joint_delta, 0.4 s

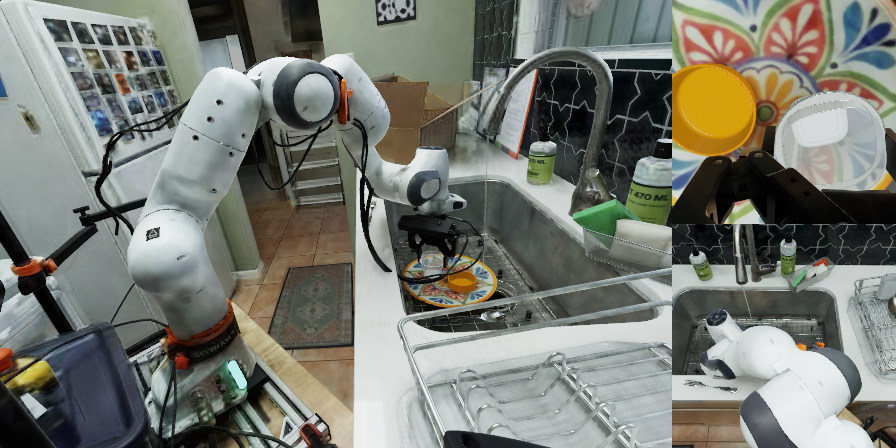R joints -19 38 10 -107 -11 144 -16, 620 -109 92, -2 0 -100, -22 98 0, 75. Camera -93 -593 659, 55 71 -43, 74 -66 -14

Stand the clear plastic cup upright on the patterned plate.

R503519498518504507512460
